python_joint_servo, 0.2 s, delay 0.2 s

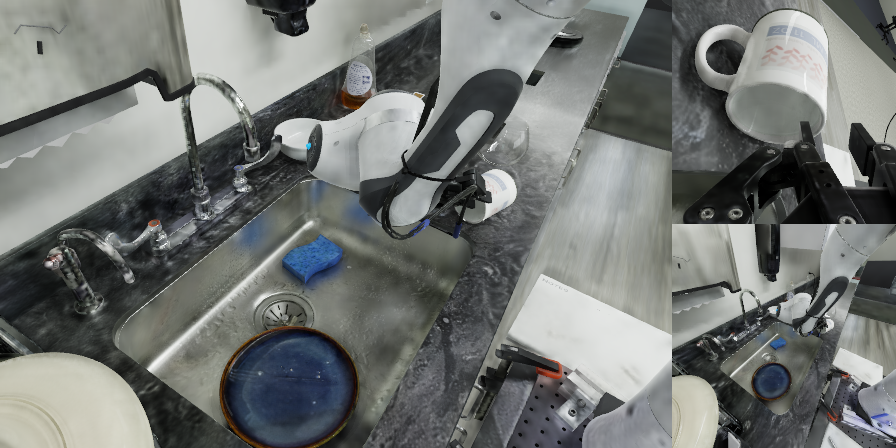R joints 16 22 -21 -129 -46 103 -85, 364 -233 78, -53 -73 -42, -68 7 73, 32. Camera 202 447 554, 43 -62 -65, -79 -60 5
arm.servo_j([0.273, 0.387, -0.370, -2.252, -0.809, 1.792, -1.482])
arm.gripper.move(0.032)

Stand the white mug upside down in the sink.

arm.servo_j([0.218, 0.113, -0.401, -2.196, -0.668, 1.751, -1.654])
